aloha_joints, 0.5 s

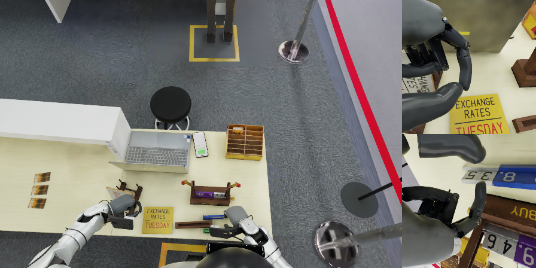R joints -10 -11 39 -91 66 34 16, 309 -66 73, 0 23 -97, 100 8 2, 28, tips 68 94 118, 66 121 143, 46 91 76, 21 106 83, 1 113 79. L joints -19 61 -49 -87 -8 -3 -35, 293 324 207, -20 -59 -78, -91 41 -7, 0, tips 58 -117 75, 55 -127 120, 32 -104 59, 13 -114 66, -8 -116 61. Camera 71 36 1385, 47 3 -88, 6 -100 0
[-0.334, 1.067, -0.852, -1.513, -0.138, -0.050, -0.610, 0.00, 0.058, -0.117, 0.075, 0.055, -0.127, 0.120, 0.032, -0.104, 0.059, 0.013, -0.114, 0.066, -0.008, -0.116, 0.061, -0.170, -0.193, 0.674, -1.593, 1.145, 0.599, 0.272, 0.29, 0.068, 0.094, 0.118, 0.066, 0.121, 0.143, 0.046, 0.091, 0.076, 0.021, 0.106, 0.083, 0.001, 0.113, 0.079]

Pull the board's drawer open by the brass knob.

[-0.334, 1.067, -0.852, -1.513, -0.138, -0.050, -0.610, 0.00, 0.058, -0.117, 0.076, 0.055, -0.127, 0.120, 0.032, -0.104, 0.059, 0.013, -0.114, 0.066, -0.008, -0.116, 0.061, -0.311, -0.222, 0.604, -1.414, 1.101, 0.524, 0.154, 0.36, 0.068, 0.093, 0.119, 0.066, 0.122, 0.143, 0.046, 0.091, 0.076, 0.021, 0.106, 0.083, 0.001, 0.113, 0.079]
